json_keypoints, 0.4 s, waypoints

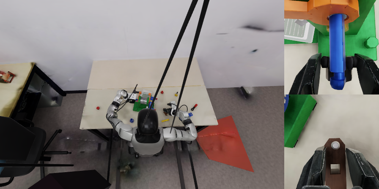R 264 -166 46, 46 58 -67, 36 -81 -46, 24. L 330 114 101, 3 -56 -83, -97 19 -16, 39. Camera -179 24 1119, 49 2 -87, 1 -100 -1
{"right": {"points": [209.0, -235.6, 127.2, 256.3, -148.4, 56.2, 271.8, -184.0, 36.3]}, "left": {"points": [326.6, 181.8, 199.8, 301.7, 119.7, 96.0, 358.7, 108.6, 105.6]}}

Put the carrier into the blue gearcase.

{"right": {"points": [224.6, -215.0, 108.5, 284.2, -115.2, 77.4, 290.0, -125.6, 61.3]}, "left": {"points": [326.6, 181.8, 199.8, 320.5, 116.0, 99.1, 339.8, 112.3, 102.4]}}
